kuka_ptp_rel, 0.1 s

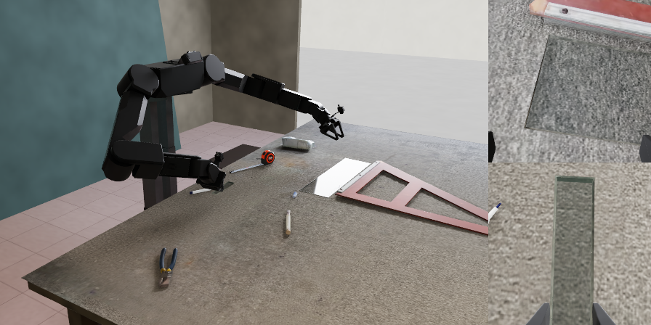R joints -44 47 79 -105 -43 36 31, 277 -82 49, -8 66 -75, 99 12 0, 23. L joints 20 -69 -29 66 80 -9 -30, 474 598 119, 74 -1 -68, 11 -99 13, 86. Camera 1326 -1475 791, -52 78 -34, 83 56 0

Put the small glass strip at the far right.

R: PTP_REL {A1 -0.03, A2 -0.03, A3 -0.07, A4 0.06, A5 -0.04, A6 -0.16, A7 0.06}
R: GRIP(12.3)
L: GRIP(85.5)
